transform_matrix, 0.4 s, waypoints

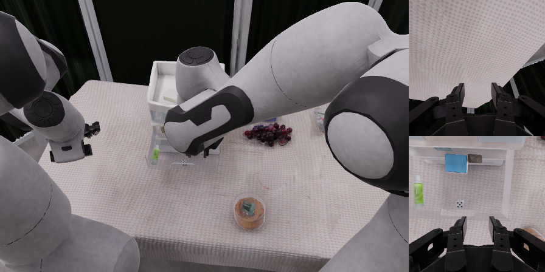R 366 72 158, 5 1 -100, 8 -100 0, 34. L 388 404 156, 50 19 -85, -34 94 0, 40. Camera -208 3 911, 64 6 -77, 10 -100 1
right matrix: 0.995 0.082 0.050 0.366 0.082 -0.997 0.007 0.072 0.051 -0.002 -0.999 0.158; gripper: 0.034
left matrix: -0.796 -0.343 0.499 0.388 -0.288 0.939 0.186 0.404 -0.533 0.004 -0.846 0.156; gripper: 0.040

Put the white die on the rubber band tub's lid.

right matrix: 0.987 0.152 0.049 0.393 0.152 -0.988 0.005 0.110 0.050 0.002 -0.999 0.143; gripper: 0.032
left matrix: -0.802 -0.334 0.494 0.388 -0.280 0.942 0.183 0.404 -0.527 0.009 -0.850 0.155
